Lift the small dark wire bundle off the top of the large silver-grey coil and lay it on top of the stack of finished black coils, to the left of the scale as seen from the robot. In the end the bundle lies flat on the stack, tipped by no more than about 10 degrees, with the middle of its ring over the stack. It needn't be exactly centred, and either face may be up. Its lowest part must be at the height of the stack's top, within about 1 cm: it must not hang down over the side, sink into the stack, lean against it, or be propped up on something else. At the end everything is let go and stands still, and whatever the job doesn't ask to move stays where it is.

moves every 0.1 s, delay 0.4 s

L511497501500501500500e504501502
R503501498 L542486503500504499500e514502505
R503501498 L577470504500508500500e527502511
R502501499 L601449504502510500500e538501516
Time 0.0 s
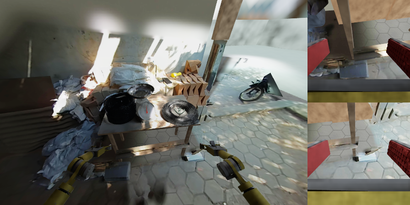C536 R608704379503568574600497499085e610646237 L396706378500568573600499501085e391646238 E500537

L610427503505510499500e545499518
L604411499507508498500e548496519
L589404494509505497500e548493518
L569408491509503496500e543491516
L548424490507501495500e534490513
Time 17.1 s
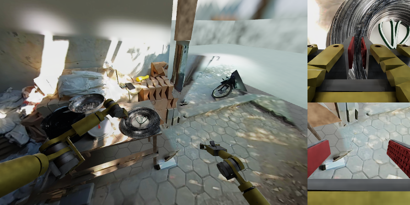C536 R610702378502568574600497500084e613645237 L437669420505586551599489507011e396602308 E500537

L481478459501519496491e469518476
L478473458504520497491e470516475
L477471457506521498491e471514474
L476470457507521500491e473511475
L477471458508520502491e475508477
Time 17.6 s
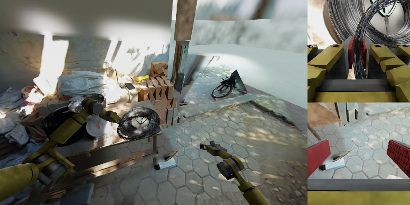C536 R610702378502568574600497500084e613645237 L431664399527588539596480480011e382612298 E500537

L480473461509519503491e478506478
L482478465509517504491e481505480
L485483470508514504490e485504483
L489488477506510503490e489502487
L493493486503506502490e493501493
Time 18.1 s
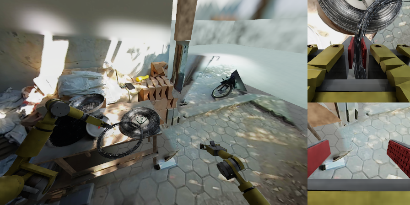C536 R610702378502568574600496500084e613645237 L420648377542584536580485441011e368618286 E500537

L497498495e498500498
hold
hold
hold
hold
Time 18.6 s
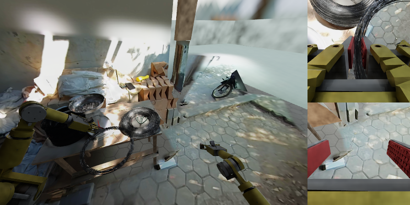C536 R610702378502568574600496500084e613645237 L414642364544582535567496426011e362619279 E500537

L494501500500498500490e498501497
L477504500499495500490e493501492
L455508500498490500490e487501484
L434510497498485501490e481501477
L417509493498482502490e478500471
L404506487498480502490e475497468
L397501481498479503490e474494465
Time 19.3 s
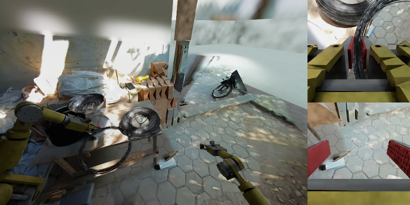C536 R610702378502568574600496500084e613645237 L407642365542582538570496429011e359619276 E500537

L394494475500479504490e474491464
L397486471501479505490e476489464
L404480468502480506490e478487466
L414474467503483507490e481486470
L427472469503486506490e484486475
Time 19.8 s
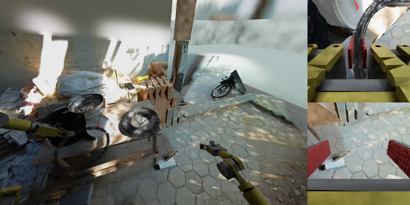C536 R610702378502568574600496500084e613645237 L360644358524585547591497458011e348618260 E500537

L443473474503489505490e487487480
L459477481503492505490e491490485
L476486489502495503490e495494492
L491495495e498497497
hold
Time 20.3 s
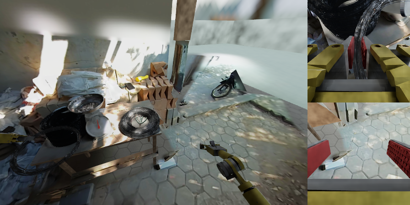C536 R610702378502568574600496500084e613645237 L315632342500584555599508488011e338611245 E500537

hold
hold
hold
L497500502500499500490e500500502
L488500506502494498490e502502507
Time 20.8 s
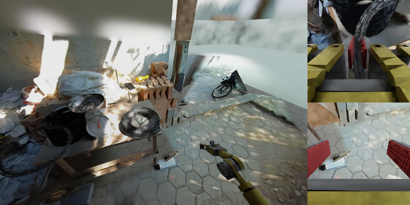C536 R610702378502568574600496500084e613645237 L307627337493582556599512494011e336609242 E500537

L476501511504489496490e506505513
L466502516505484495490e508507521
L460505519505481494490e511507527
L458509521505479493490e514506533
L460513522505478492490e516504538
L465516525504478491490e519501542
L472518528503480492490e520496546
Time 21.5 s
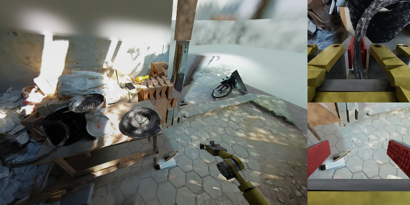C536 R610702378502568574600496500084e613645237 L294628342486580559599507514011e338611248 E500537

L480517531501482493490e521492547
L489514533500484494490e521486547
L496508535499488496490e521482545
L502502536498491498490e520479541
L506495536498493500490e519478537
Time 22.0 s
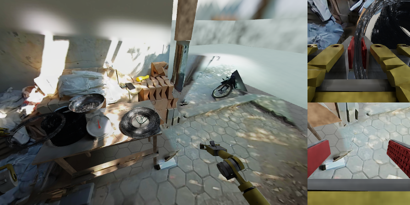C536 R610702378502568574600496500084e613645237 L274637353474579555585492553011e347611269 E500537

L507491533499495501490e518478531
L507489528499496501490e515480524
L507489521e510484517
L505492513500499501490e506491510
L502497505e503497504
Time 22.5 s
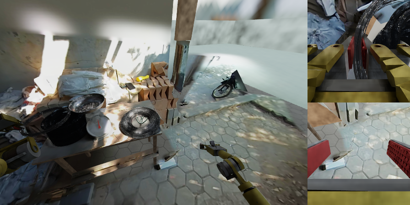C536 R610702378502568574600496500084e613645237 L272640370466582546572491569011e357602289 E500537

hold
hold
hold
hold
L503502505500501500490
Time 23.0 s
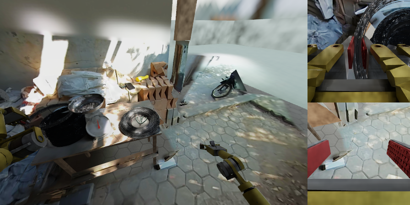C536 R610702378502568574600496500084e613645237 L275637378464582544570493571011e361596297 E500537

L506505509500502500490
L507507510500503500490
L507507510
L506506509499502500490
L506506509
L506505508500501500490
L505505507500502500490
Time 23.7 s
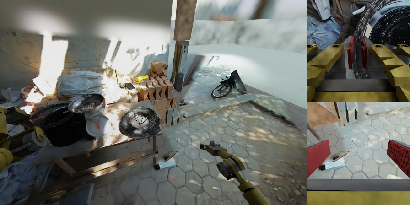C536 R610702378502568574600496500084e613645237 L276639380464582545571493570011e362596297 E500537

L504505506
L504504506
L504503506500501500490
L504503505
L503503504
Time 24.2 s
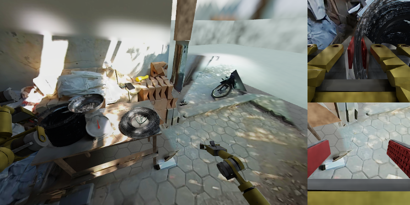C536 R610702378502568574600496500084e613645237 L280642385466582545574493567011e363596298 E500537

L502502503
L501503502
L501504502500501501490
L501504501
L502504501499500501490
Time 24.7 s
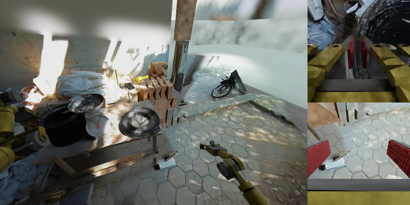C536 R610702378502568574600496500084e613645237 L281643387466582546574494566011e363596298 E500537

L501503501
L501503501
L501503501499500501490
L501503501
L500503501
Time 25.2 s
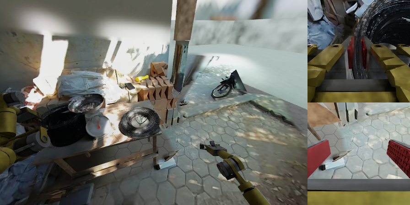C536 R610702378502568574600496500084e613645237 L281645388465582546575495566011e364596298 E500537

L500503500
L501502500499500501490
L501503501
L501503501
L501503501
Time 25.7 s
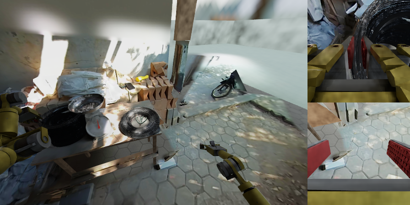C536 R610702378502568574600496500084e613645237 L281645389465582545575496566011e364596298 E500537

L501503501499501501490
L500503500
L500502500
hold
hold
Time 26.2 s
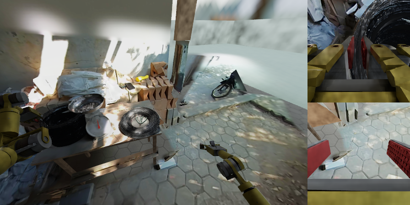C536 R610702378502568574600496500084e613645237 L282645390464581545574496567011e365597299 E500537

hold
hold
L501501500499500501540
L500501500499500501540
L500500500500500500535
L500500500500500499515
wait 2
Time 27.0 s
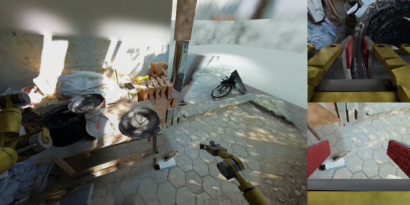C536 R610702378502568574600496500084e613645237 L282646390463582544575498566025e365597299 E500537

hold
hold
L501494499
L502488498
L502486497
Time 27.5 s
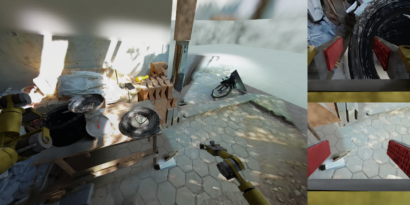C536 R610702378502568574600496500084e613645237 L282647390463582544575498566049e365596299 E500537

L502486497
L502486498
L502486498
L502490498
L503491497
L504490495
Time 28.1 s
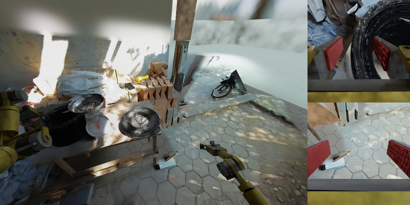C536 R610702378502568574600496500084e613645237 L283641388463582544575498566049e365596299 E500537

L505488495
L505488495
L504488495
L504488495
L505488495
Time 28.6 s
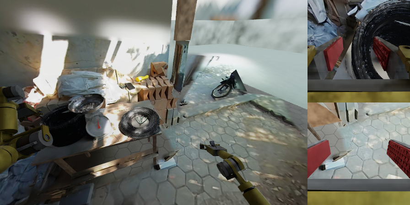C536 R610702378502568574600496500084e613645237 L285635387463582544575498566049e366595300 E500537

L503493497
L501498499
hold
hold
hold
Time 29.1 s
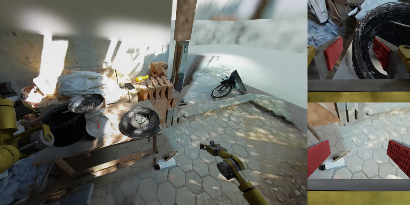C536 R610702378502568574600496500084e613645237 L287629384463582544575498566049e367595301 E500537

hold
hold
hold
hold
hold
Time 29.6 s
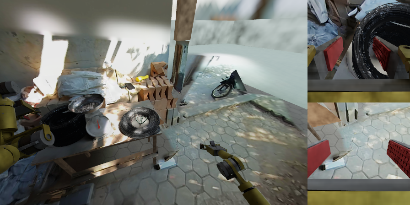C536 R610702378502568574600496500084e613645237 L287629384463582544575498566049e367595301 E500537

hold
hold
hold
hold
hold
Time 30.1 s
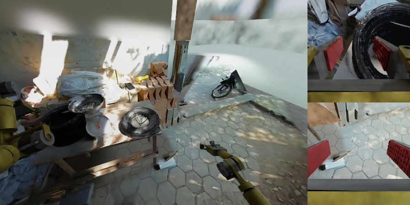C536 R610702378502568574600496500084e613645237 L287629384463582544575498566049e367595301 E500537

done
